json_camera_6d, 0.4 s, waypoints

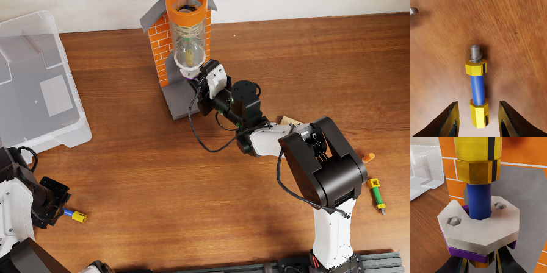R -31 -152 879, -71 -59 39, 70 -66 28, 20. L -355 176 828, -1 36 93, 40 -85 34, 32. Camera 893, 0 -37 -93
{"right": {"position": [-0.031, -0.152, 0.879], "rotation": [-0.092, -0.469, -0.879, 0.701, -0.657, 0.277], "gripper": 0.020}, "left": {"position": [-0.355, 0.176, 0.828], "rotation": [-0.919, -0.371, 0.136, 0.395, -0.855, 0.336], "gripper": 0.032}}

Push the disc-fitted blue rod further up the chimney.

{"right": {"position": [-0.030, -0.163, 0.850], "rotation": [-0.076, -0.448, -0.891, 0.710, -0.651, 0.267], "gripper": 0.009}, "left": {"position": [-0.355, 0.175, 0.828], "rotation": [-0.918, -0.372, 0.136, 0.396, -0.855, 0.336], "gripper": 0.031}}
